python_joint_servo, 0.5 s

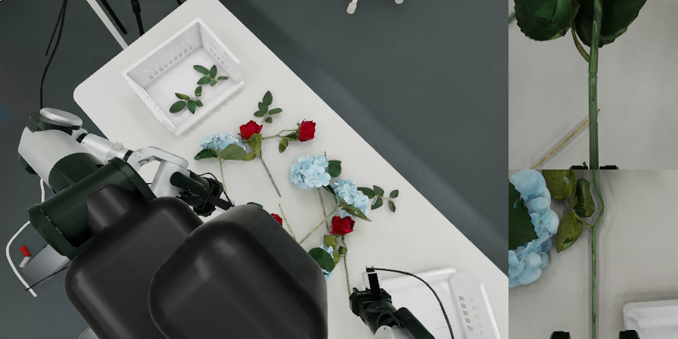R joints -4 -82 27 -108 -76 36 -123, 245 -363 139, 19 24 -95, 80 -60 1, 27. L joints 3 63 -43 -140 22 50 97, 112 149 150, 16 -41 -90, -93 -36 0, 4. Camera 153 20 1056, 13 13 -98, 72 -69 0
right.servo_j([-0.069, -1.436, 0.465, -1.882, -1.331, 0.636, -2.145])
right.gripper.move(0.027)
left.servo_j([0.058, 1.099, -0.744, -2.437, 0.393, 0.877, 1.687])
left.gripper.move(0.004)

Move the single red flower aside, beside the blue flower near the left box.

right.gripper.move(0.026)
left.servo_j([0.093, 1.055, -0.790, -2.375, 0.378, 0.789, 1.806])
left.gripper.move(0.000)
